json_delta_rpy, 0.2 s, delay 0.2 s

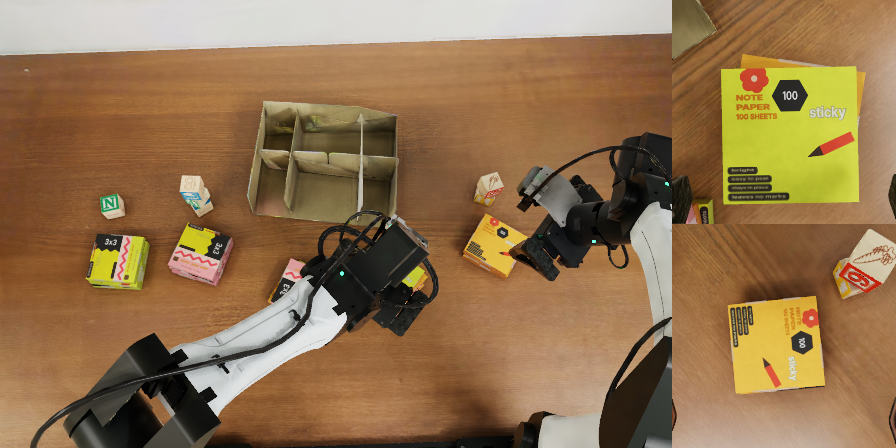R 317 -277 127, 28 34 -90, 75 -66 -2, 100. L 255 -49 80, 32 -28 -91, -64 -77 1, 100. Camera 32 33 899, 37 -2 -93, -3 -100 1

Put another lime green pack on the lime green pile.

{"left": {"grip": 1.00}}
